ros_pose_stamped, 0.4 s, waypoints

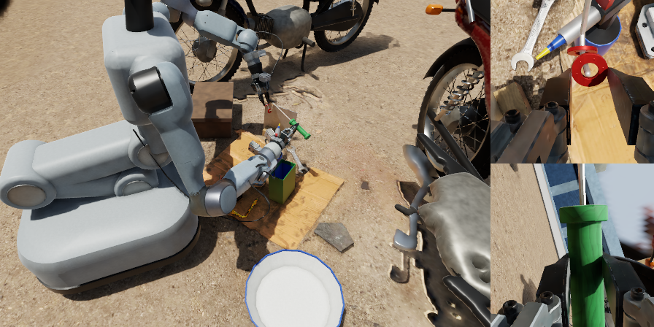R 558 31 296, 87 48 13, -1 -23 97, 22. L 497 238 305, 14 -52 -84, -96 -27 0, 24. Camera -20 -871 1109, 24 66 -71, 94 -35 0
right_pose: {position: {x: 0.5580, y: 0.0310, z: 0.2963}, orientation: {x: 0.389, y: 0.535, z: 0.681, w: 0.315}}
right_gripper: {position: 0.0220}
left_pose: {position: {x: 0.4971, y: 0.2377, z: 0.3048}, orientation: {x: 0.764, y: -0.582, z: 0.223, w: 0.171}}
left_gripper: {position: 0.0244}

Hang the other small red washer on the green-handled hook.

right_pose: {position: {x: 0.5579, y: 0.0310, z: 0.2965}, orientation: {x: 0.389, y: 0.535, z: 0.681, w: 0.315}}
right_gripper: {position: 0.0006}
left_pose: {position: {x: 0.5004, y: 0.2306, z: 0.2957}, orientation: {x: 0.764, y: -0.581, z: 0.223, w: 0.172}}
left_gripper: {position: 0.0000}
